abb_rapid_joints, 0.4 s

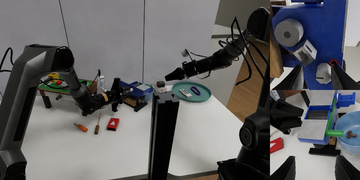R joints -13 106 -58 76 63 -107, 393 -202 185, 37 80 -46, 76 -55 -34, 41. L joints -23 136 -61 31 -61 -101, 443 -13 100, 60 -78 -18, 11 -14 98, 30. Camera -224 70 498, 85 -16 -50, -18 -98 0
T_ROB_R: MoveAbsJ [-13.4,105.6,-58.5,76.4,63.4,-106.8], vmax, fine, tool0;
T_ROB_R: g_MoveTo 40.9;
T_ROB_L: MoveAbsJ [-23.3,136.3,-61.5,31.2,-60.7,-101.0], vmax, fine, tool0;
T_ROB_L: g_MoveTo 30.0;

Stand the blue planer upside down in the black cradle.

T_ROB_R: g_MoveTo 42.4;
T_ROB_L: MoveAbsJ [-23.5,136.4,-61.7,31.5,-60.7,-101.1], vmax, fine, tool0;
T_ROB_L: g_MoveTo 25.3;
